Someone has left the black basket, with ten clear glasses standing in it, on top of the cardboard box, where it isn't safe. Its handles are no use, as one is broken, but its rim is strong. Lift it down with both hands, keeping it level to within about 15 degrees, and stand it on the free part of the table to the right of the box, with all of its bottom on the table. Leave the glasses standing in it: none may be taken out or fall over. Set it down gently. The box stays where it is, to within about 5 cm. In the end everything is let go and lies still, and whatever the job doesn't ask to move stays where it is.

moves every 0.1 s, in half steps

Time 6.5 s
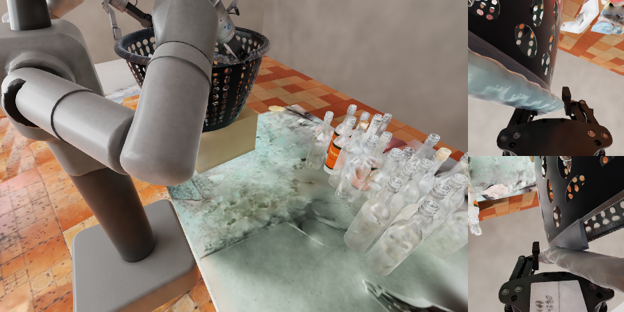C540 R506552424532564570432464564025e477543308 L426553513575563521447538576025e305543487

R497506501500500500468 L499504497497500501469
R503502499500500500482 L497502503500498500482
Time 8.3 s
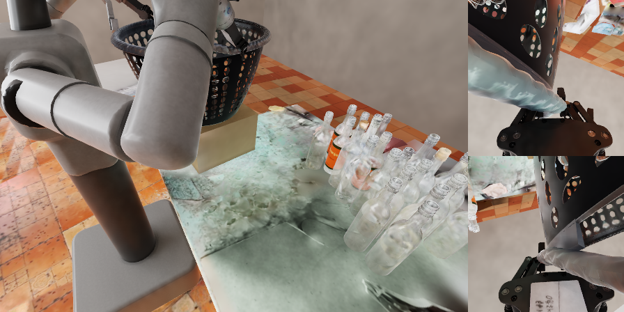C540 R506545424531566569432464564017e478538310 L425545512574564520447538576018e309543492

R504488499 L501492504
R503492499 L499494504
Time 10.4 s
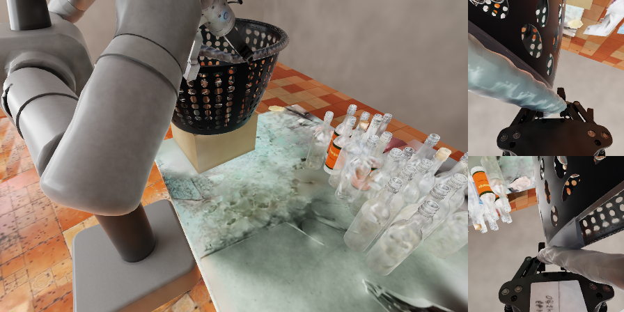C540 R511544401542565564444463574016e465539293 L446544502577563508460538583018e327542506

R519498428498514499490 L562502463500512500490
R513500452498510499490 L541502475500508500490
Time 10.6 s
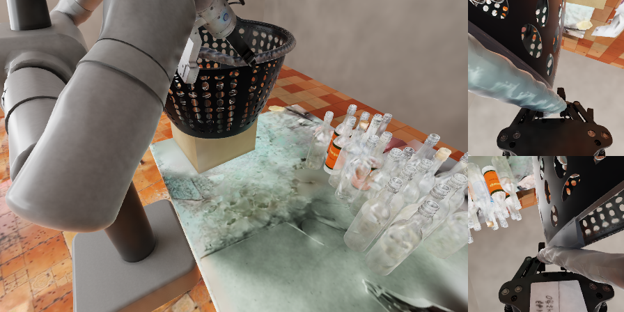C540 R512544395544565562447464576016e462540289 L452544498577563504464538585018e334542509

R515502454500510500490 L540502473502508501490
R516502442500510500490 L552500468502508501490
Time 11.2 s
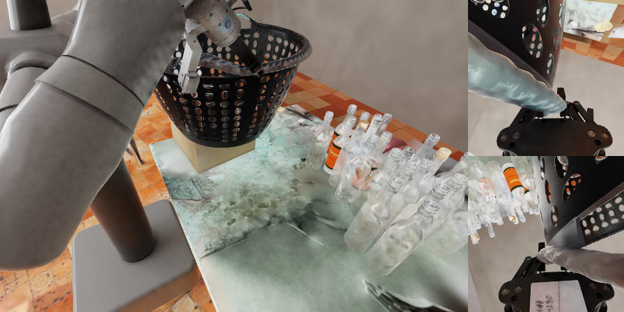C540 R516544380550565558454464581016e452542283 L466544488577563498471538588018e350542513

R525498435500512500490 L556500455502510501490
R518498455498508499490 L539500468501506498490
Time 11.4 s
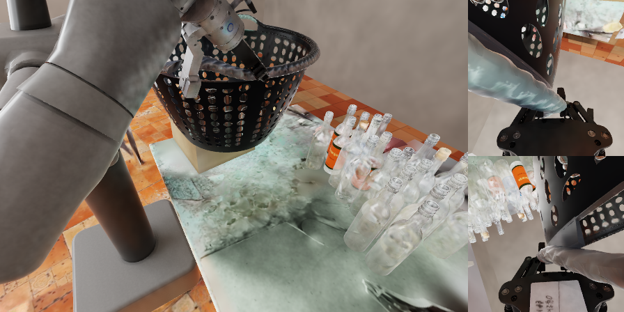C540 R518544374552565556456464582016e449542281 L471545484577563495474538589018e357541514

R520498456501508498490 L539500468501506498490
R523500447500508500490 L548498461502506501490
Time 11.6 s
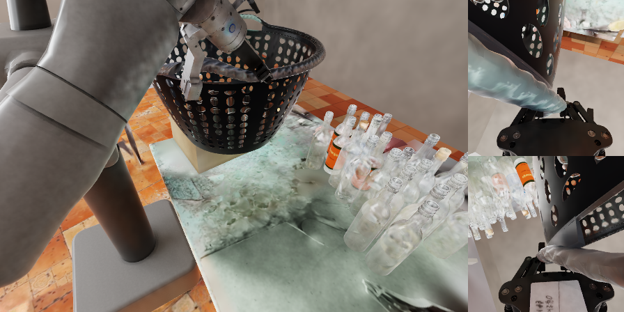C540 R520544370553564555458464583016e447543280 L475544481577563494476538589018e362541514

R527502435500510500490 L554500450502508501490e562480497
R518502455500506500490 L538500468500506500490e535478496
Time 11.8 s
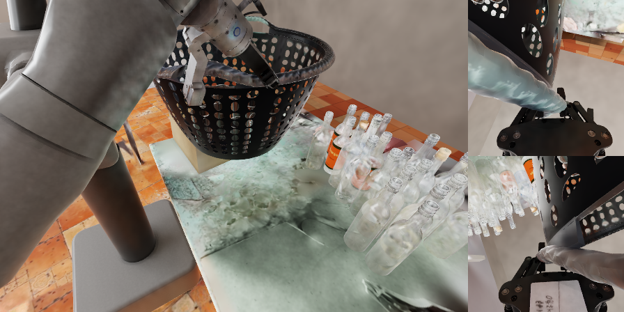C540 R523544364555564553460464584016e445543278 L480545476577563492478538590018e368540514

R518506457499506502490 L536500467502506501490
R525508449499508502490 L546502460503506499490
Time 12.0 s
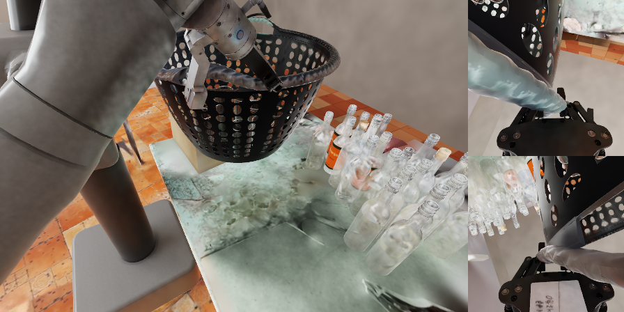C540 R524544360556565552462464585016e443544278 L485545473577563490480538590018e372538513

R530508438500508500490 L554504450501506498490
R520508458 L536504467
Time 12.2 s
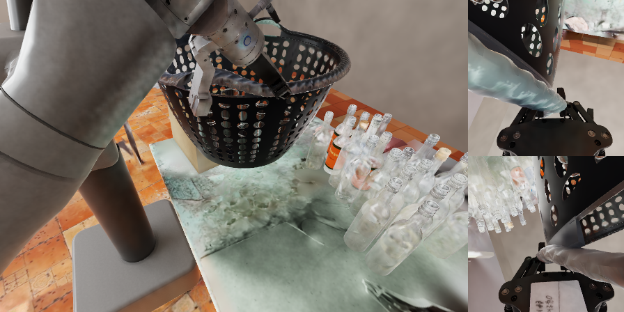C540 R527544354557564551463464586016e441544277 L489545468577563489482538591018e378538512

R519516460499506502490 L534512467500506500490e530484491
R523522453499506502490 L544516461e538484487
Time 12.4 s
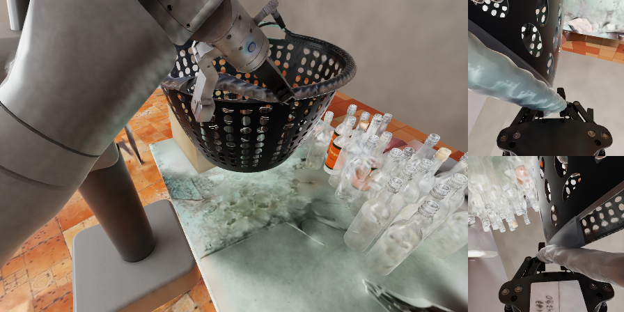C540 R529546350558564550465464586016e439545276 L493547465577563487483538591018e381537511

R527524441499508502490 L549518453502506501490
R517516461500506500490e479492493 L531512468
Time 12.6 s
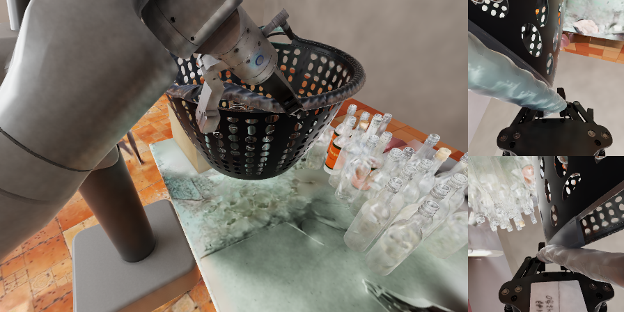C540 R531548345559564549467464587016e437545276 L498549460576563486485538591018e386536510

R517526466500506500490e475492492 L528522471500504500490
R522540459 L536534465
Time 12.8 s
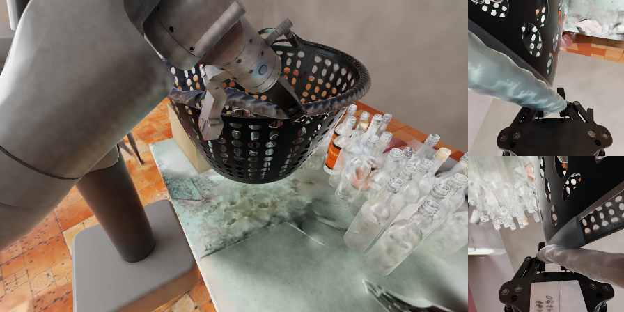C540 R533550342560564549467464587016e435544275 L501551457576563485486538591018e389537509

R525550449499506504490 L539546456500504500490
R514532469 L524528472
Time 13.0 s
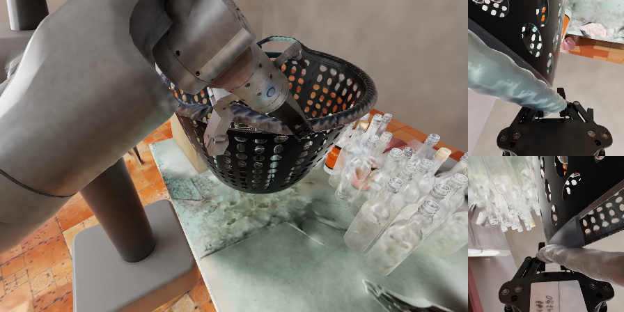C540 R535554337560565547469464588016e433545274 L505555453576563484487538592018e393538507

R512536476 L519534481500504500490
R515552473500502500490 L524546478
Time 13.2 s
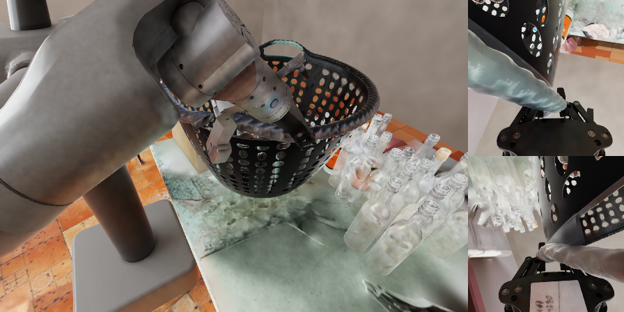C540 R536558335560564547469464588016e432545274 L507559452576563484489538592018e395540506

R515566465499506502490e471494493 L524564470
R512568470e473488493 L519568474500502500490
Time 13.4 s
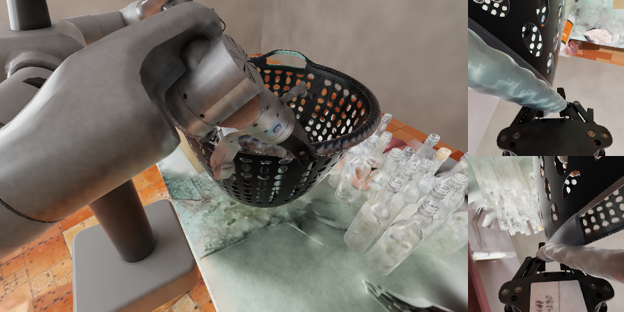C540 R538564332561564546470464589016e429545273 L509565449576563483489538592018e397543505

R509572478 L517568480
R508576482 L514570483502502501490
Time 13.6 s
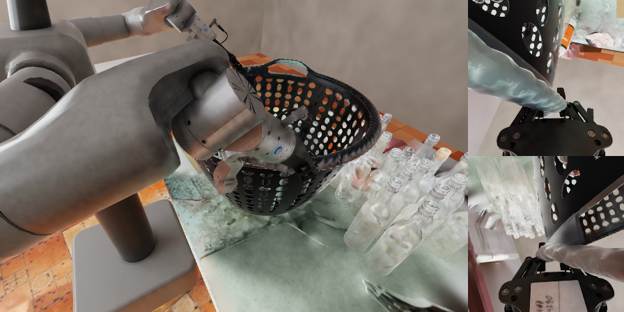C540 R539571330561564546471464589016e427544273 L511572447576563483490538592018e398546504

R504578487 L508570488
R503578490 L507572492
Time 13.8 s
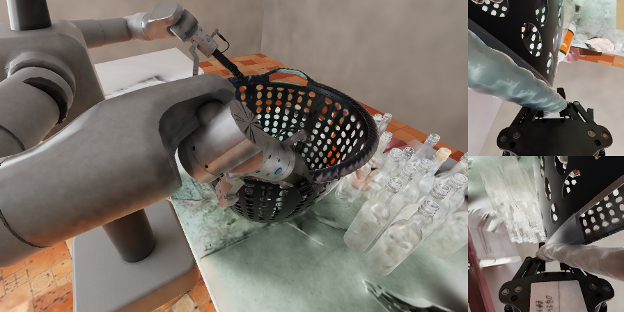C540 R540578329561564546471464589016e426544273 L512579446576563482490538592018e399549504

R503576490499502502490 L505572491
R500572494e494484500 L502568492
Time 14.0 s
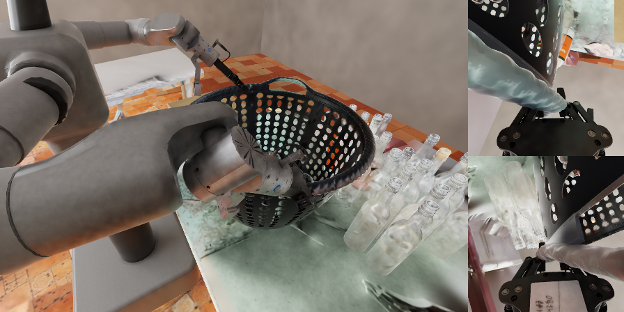C540 R540585328561565546471464589016e426544273 L513587445576563482490538592017e399552503

R499564496e498482499 L501558496
R497554497 L501546496
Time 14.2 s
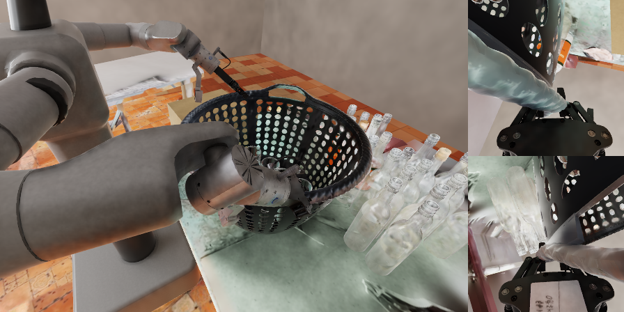C540 R540591328561565546472464589016e426542273 L513592445575563482490538592017e399554503

R499544497 L499538497
R501536498 L501528498
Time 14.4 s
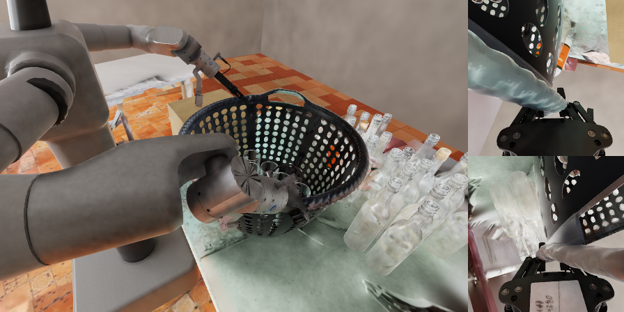C540 R540594327561565545472464589016e426542273 L513596444575563482490538592017e399555503

R500530500 L501522498
R500522500 L500514500
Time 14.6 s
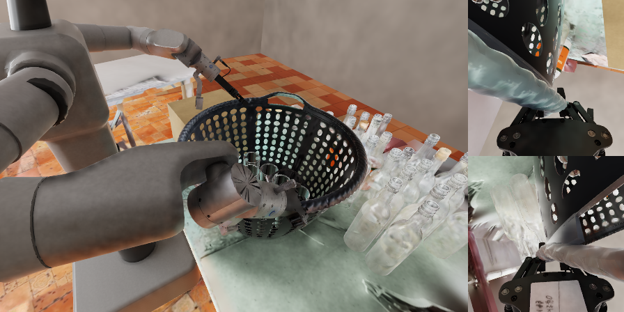C540 R540597327561565545472464589016e426542273 L513599444575564482490538592017e399557502

R502518501 L500510500
R502516501 L500510500
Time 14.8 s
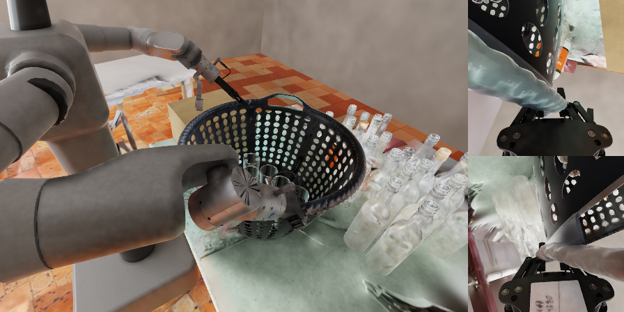C540 R540599327561565545472464589016e426542273 L513600444575563482490538592017e399557502

R502518501 L501510498
R500514500 L501508498
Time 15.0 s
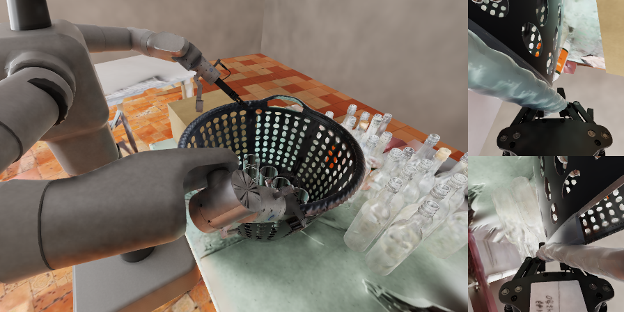C540 R540600327561565545472464589016e427542273 L513602444575564482490538592017e399558502

R500512500 L501506498
R502512501 L500506500
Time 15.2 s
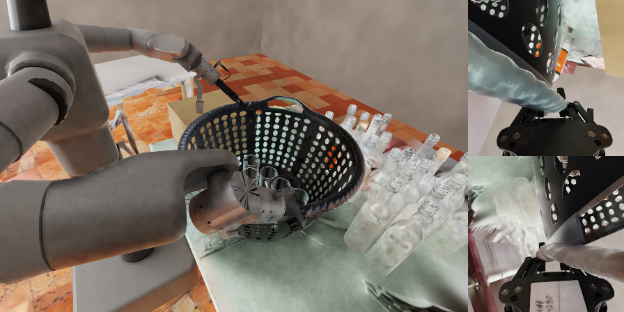C540 R540601327561565546472464589016e427542273 L513602444575563483490538592017e399558502

R502512501500502500520 L501504498500502500519
R498510499500502500519 L499502497500502500518
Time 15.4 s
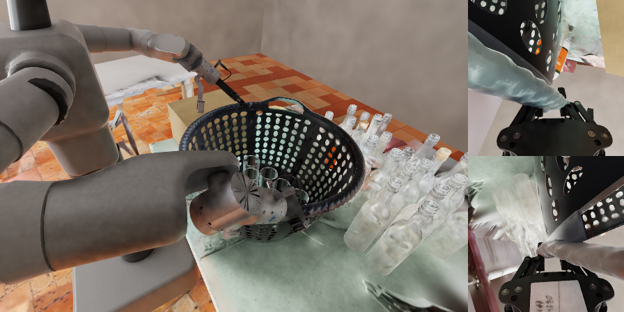C540 R541600327563563545472464589024e427542273 L514601445576562483490538592025e399558502

R493514502499500504515 L494504494500502500515e496510499
R487518506 L488514490e496512499
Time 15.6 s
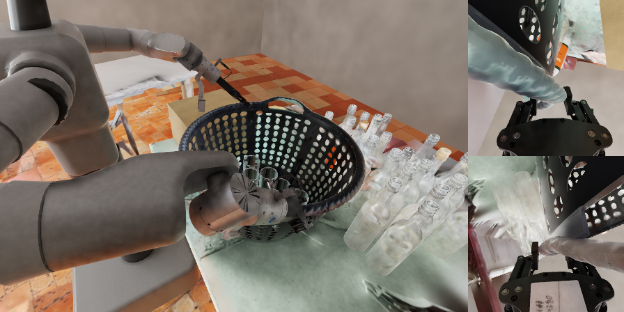C540 R542600326563563544473465589033e426542273 L515600446577561483490538592034e399559502

R489518507 L487518488501504504500
R489518509 L489516488501504504500
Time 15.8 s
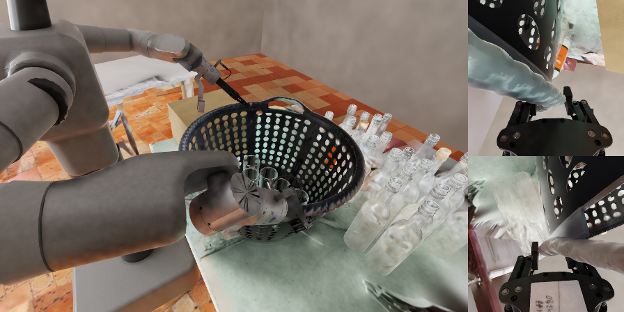C540 R541600326563564545473465589033e427542273 L514601445576562483490538592034e398559502

R489516507 L492510491
R492510504 L494504494
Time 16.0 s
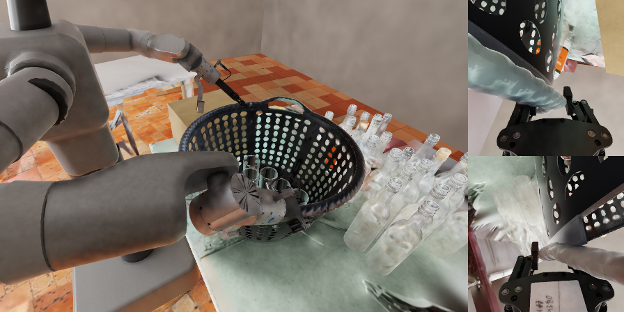C540 R541601327562564545473464589033e427542273 L514602445576562482491538592034e398559502

R497506503 L495504496
R499504502
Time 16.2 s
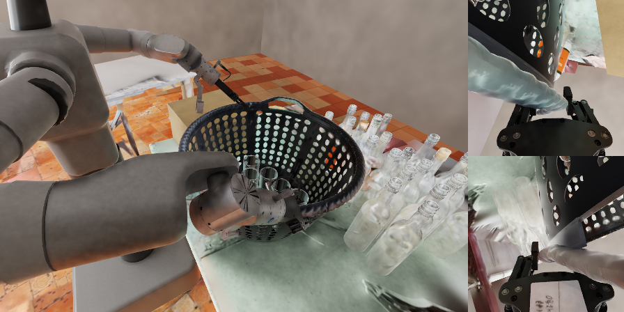C540 R541601327562565545473464589033e427542273 L513602444576563482491538592034e398559502

hold
hold
hold
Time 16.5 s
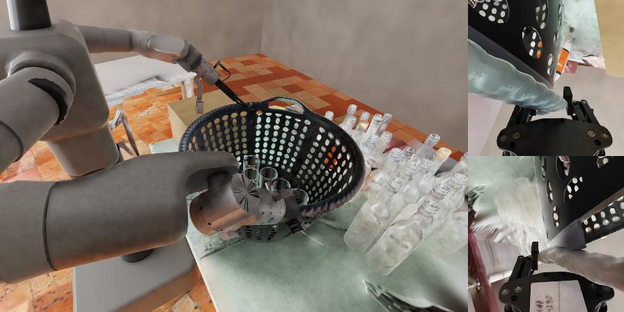C540 R540602327562565545473464589033e427541273 L513602444576563482491538592034e398559502

R499492496500500500526 L499492502500500500525
R500486494500500500526 L498486506500500500525
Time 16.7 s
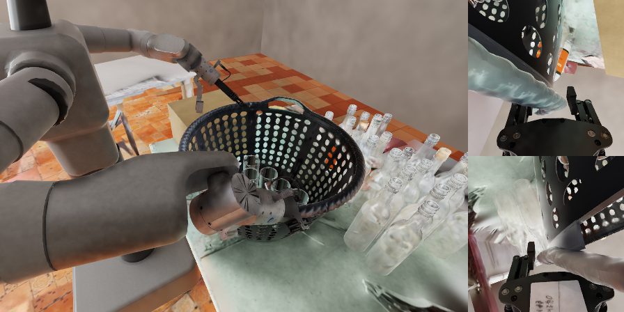C540 R540602327561566545472464589049e427541273 L513602445575563482491538592050e398559502

R505454483501500498526 L497458516500500500526
R509430473501500498513 L496434526500500500514
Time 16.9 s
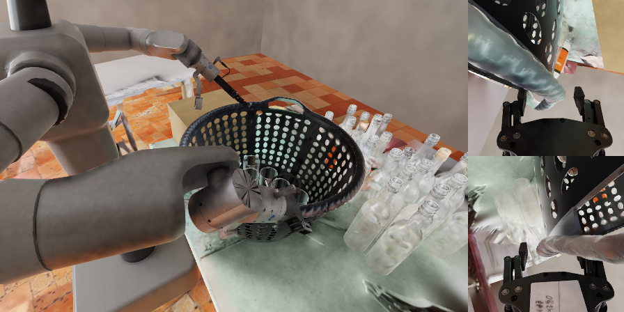C540 R540597326560566545472464589065e426542273 L512598446575564481490538592065e397557503

R515414467501502496507 L498416533501500496507
R515412467 L495416534
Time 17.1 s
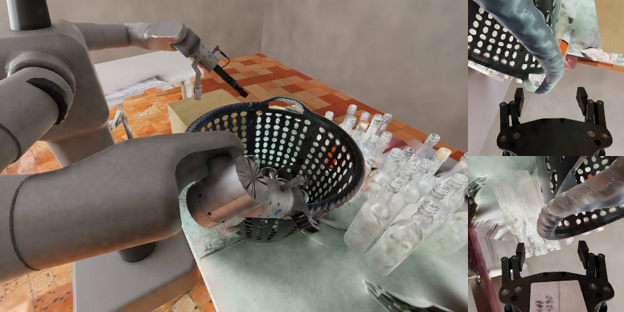C540 R540590323560566545472464589068e425542273 L512590450575563481491538592069e396554505

R511442478 L498448520
R507474492 L502478507
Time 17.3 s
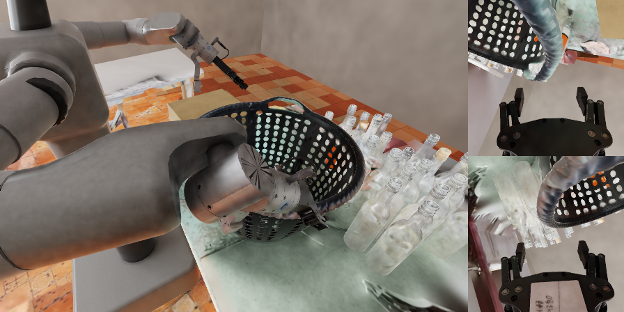C540 R542585321561565545472465589068e425542273 L512585452576563482491538592069e395552506

R501494498
R501494496
R501494496
R503494499
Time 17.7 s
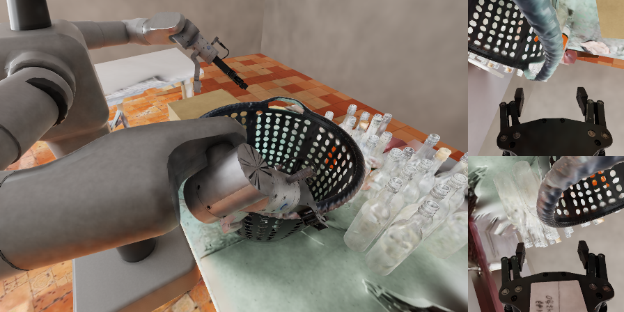C540 R541585321561565545472464589068e425542273 L512585452576563482491538592069e395552506

R503496499
hold
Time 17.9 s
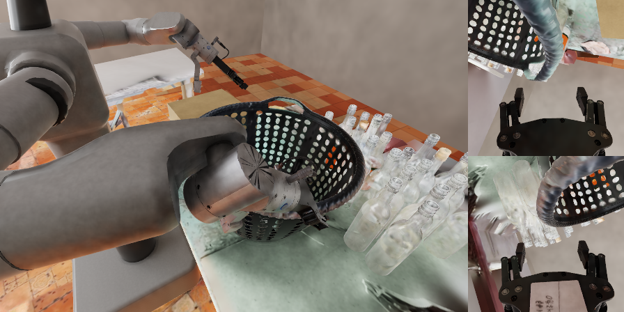C540 R542585321561565545472464589068e425542273 L512585452576563482491538592069e395552506

hold
hold
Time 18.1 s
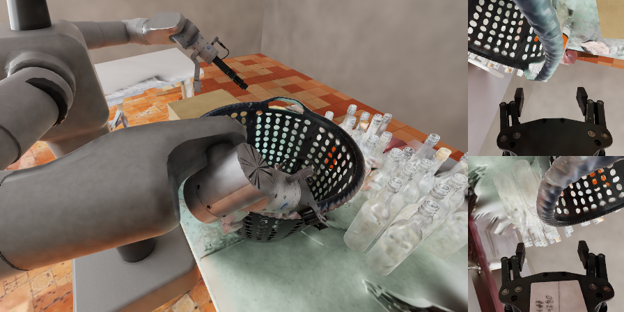C540 R542584321561565545472464589068e425542273 L512585451576563482491538592069e395552506

hold
hold
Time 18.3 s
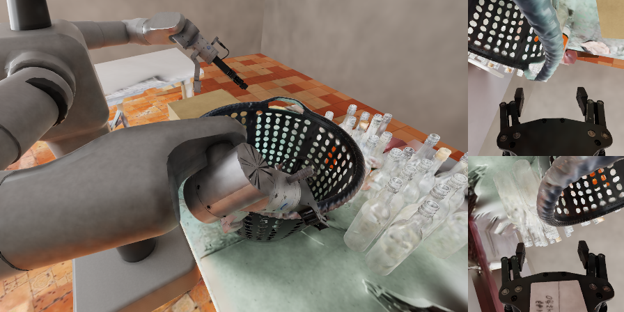C540 R542584321561565545472464589068e425542273 L512585451576563482491538592069e395552506

hold
hold
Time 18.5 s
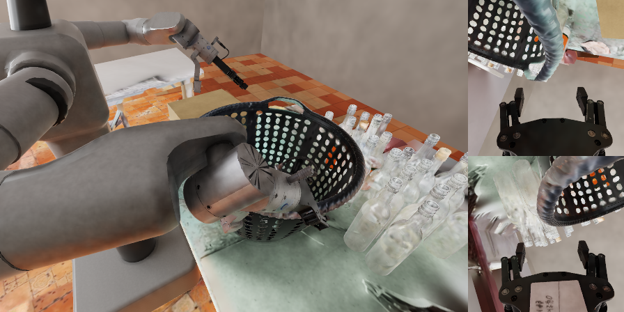C540 R542584321561565545472464589068e425542273 L512585451576563482491538592069e395552506

hold
hold
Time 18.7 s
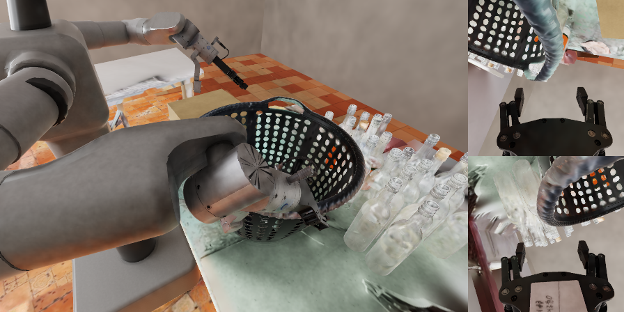C540 R542584321561565545472464589068e425542273 L512585451576563482491538592069e395552506

hold
hold
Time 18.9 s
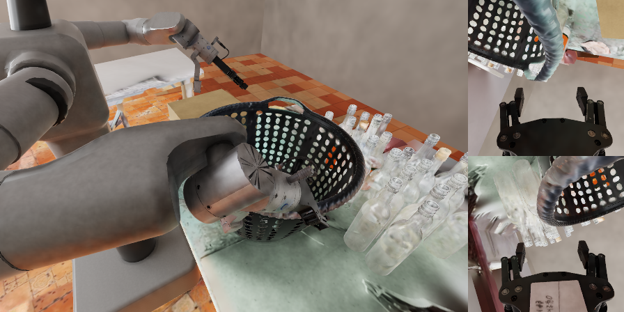C540 R542584321561565545472464589068e425542273 L512585451576563482491538592069e395552506

done
